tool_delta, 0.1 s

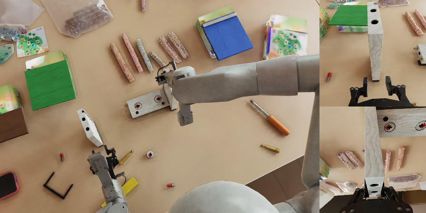R 24 960 393, -17 87 47, -94 0 -34, 20. L -194 1037 148, -36 50 79, 91 0 41, 35. Camera 1126, 0 96 28, 100 0 0

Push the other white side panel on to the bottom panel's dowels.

R500500500500500500480 L500500509500500500500
